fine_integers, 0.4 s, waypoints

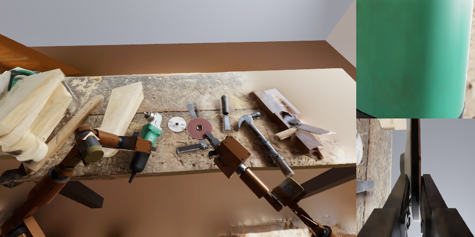R 588 -110 139, 81 59 1, -1 0 100, 4. L 588 143 40, 29 -43 -86, -27 -89 36, 84. Base. Camera 256 1 681, 61 0 -79, 0 -100 0
58762,-10968,13941,8360,16529,16617,446,58758,14292,4015,26697,-2873,4770,8387,0,0,0

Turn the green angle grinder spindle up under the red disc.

58704,-10891,13997,8329,16523,16641,0,58758,14492,4015,26743,-2997,4863,4236,0,0,1
